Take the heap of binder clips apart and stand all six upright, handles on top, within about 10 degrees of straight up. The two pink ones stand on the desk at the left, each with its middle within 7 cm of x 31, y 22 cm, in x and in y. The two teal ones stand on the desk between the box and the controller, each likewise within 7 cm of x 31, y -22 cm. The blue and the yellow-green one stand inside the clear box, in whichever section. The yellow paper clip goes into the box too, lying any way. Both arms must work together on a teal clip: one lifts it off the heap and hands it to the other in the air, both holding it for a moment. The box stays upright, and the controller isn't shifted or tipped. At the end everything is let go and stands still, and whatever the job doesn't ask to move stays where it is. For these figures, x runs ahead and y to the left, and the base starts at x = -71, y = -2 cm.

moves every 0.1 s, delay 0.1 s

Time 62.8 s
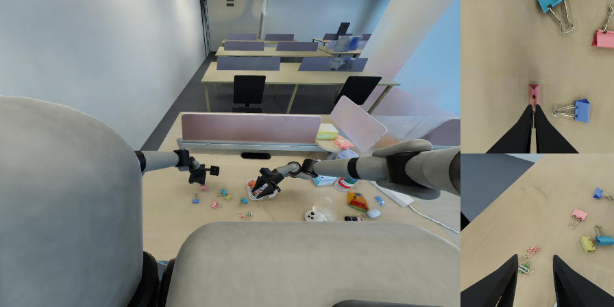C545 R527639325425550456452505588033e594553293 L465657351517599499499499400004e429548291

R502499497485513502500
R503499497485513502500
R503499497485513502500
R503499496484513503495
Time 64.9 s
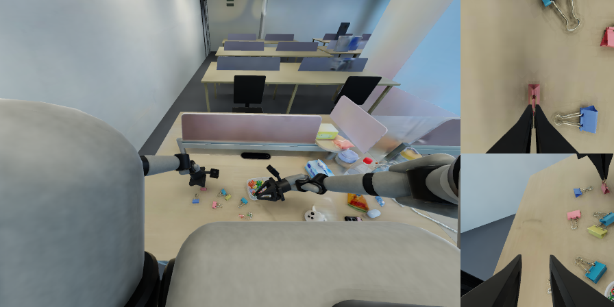C545 R528638323407526475490548587026e601555285 L464662351517598499499499400003e431552291

hold
L500501499499500500514
L500501499499500500513
L500500498499501500509
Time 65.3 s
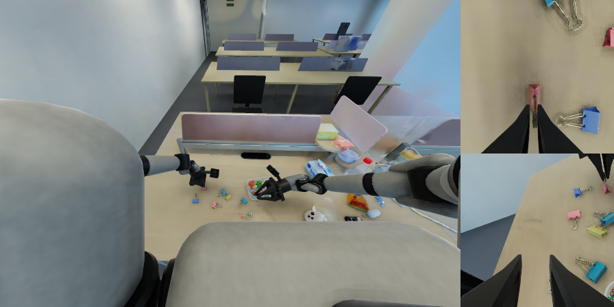C545 R528638323407526475490548587026e601555285 L464663351517598499499499400011e431552291

hold
hold
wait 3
L500496499
L500492500
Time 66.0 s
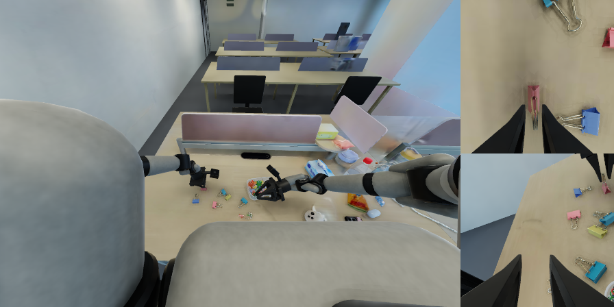C545 R528638323407526475490548587026e601555285 L465663351518598499498499400016e431552291

L499484501
L499479500500501500500
L497481498500506500500
L495484496500509500500
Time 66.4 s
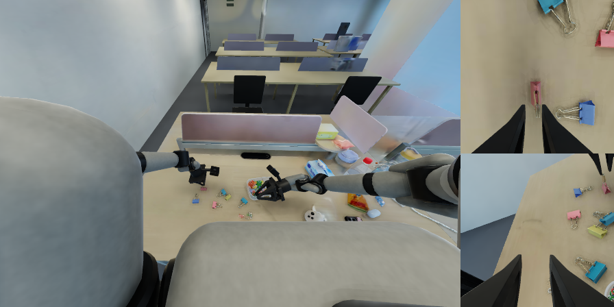C545 R528638323407526475490548587026e601555285 L465657352518598499495500400016e429549291

L495491493500514500506
L495496493500517501506
L494499492500518501507
L493500493500518501500
